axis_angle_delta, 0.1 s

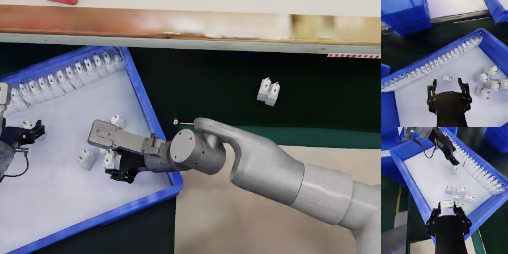R 356 184 146, 10 69 -72, 99 -14 0, 36. L 435 401 129, 67 6 -74, -1 -100 -9, 70. Camera 120 17 1102, 32 1 -95, 3 -100 0

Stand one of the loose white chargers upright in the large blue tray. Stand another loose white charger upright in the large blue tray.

right position: -1.8 3.5 -0.5; rotation: -0.47 0.26 0.84 1.8; gripper: 1.0
left position: 0.0 0.0 0.0; gripper: 7.1
